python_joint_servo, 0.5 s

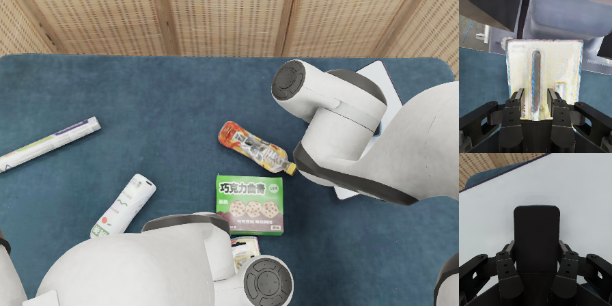R joints -10 14 20 -131 -64 130 106, 540 -274 144, 20 -60 -77, -97 -3 -23, 50. L joints -39 10 -18 -162 20 171 44, 168 -63 25, 0 0 -100, -25 97 0, 31. Camera 147 -8 863, 38 3 -92, 8 -100 1
right.servo_j([-0.180, 0.246, 0.347, -2.285, -1.111, 2.268, 1.843])
right.gripper.move(0.050)
left.servo_j([-0.672, 0.174, -0.316, -2.830, 0.354, 2.986, 0.766])
left.gripper.move(0.031)

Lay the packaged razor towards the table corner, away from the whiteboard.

right.servo_j([-0.198, 0.285, 0.334, -2.275, -1.159, 2.289, 1.866])
right.gripper.move(0.010)
left.servo_j([-0.643, 0.153, -0.349, -2.840, 0.324, 2.975, 0.792])
left.gripper.move(0.000)
